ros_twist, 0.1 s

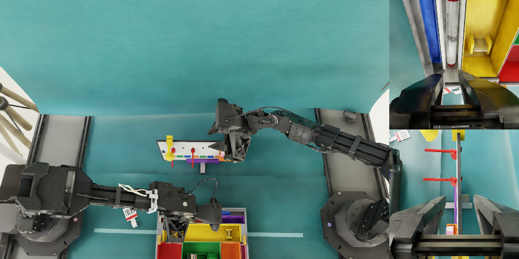R 204 -30 212, 3 71 -70, 100 0 4, 35. L 9 97 54, -1 32 -95, -100 -1 0, 15. Camera -147 -4 1031, 42 3 -91, 2 -100 -2

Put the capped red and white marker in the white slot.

right_twist: {linear: {x: 0.000, y: 0.000, z: 0.000}, angular: {x: 0.00, y: 0.00, z: 0.00}}
right_gripper: {position: 0.036}
left_twist: {linear: {x: -0.002, y: -0.006, z: 0.106}, angular: {x: -0.02, y: -0.01, z: -0.03}}
left_gripper: {position: 0.021}
